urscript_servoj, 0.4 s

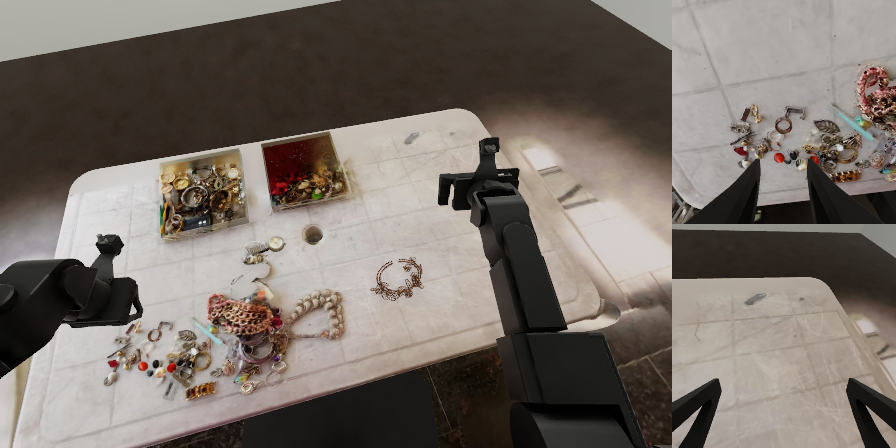R joints -6 8 0 -86 0 0 33, 616 -271 150, 86 -9 -50, -2 -99 15, 99. L joints -9 -58 -27 108 58 31 -68, 350 384 112, 1 1 -100, 4 -100 -1, 36. Torso joints 20. Base. Camera 217 27 650, 50 -2 -87, -2 -100 1
servoj([-0.1130, 0.1387, -0.0073, -1.5081, 0.0086, 0.0006, 0.5821]) # right
rq_move(2) # right
servoj([-0.1485, -1.0160, -0.4630, 1.8893, 1.0059, 0.5488, -1.1793]) # left
rq_move(164) # left
set_torso([0.020])
set_base([0.000, 0.000, 0.0000])

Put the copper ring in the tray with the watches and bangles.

servoj([-0.2031, -0.9830, -0.4742, 1.8360, 0.9951, 0.5121, -1.1060]) # left
rq_move(162) # left
set_base([0.000, 0.000, -0.0007])
